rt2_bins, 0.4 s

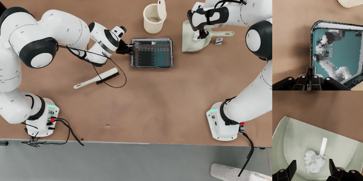R 505 -393 72, 0 2 -100, 96 29 0, 70. L 371 17 38, 2 -57 -82, 0 -82 57, 6. Camera -190 -8 1175, 27 -1 -96, 2 -100 1

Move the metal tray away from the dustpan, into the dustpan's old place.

0 101 167 132 127 130 132 53 142 161 158 125 128 113 255
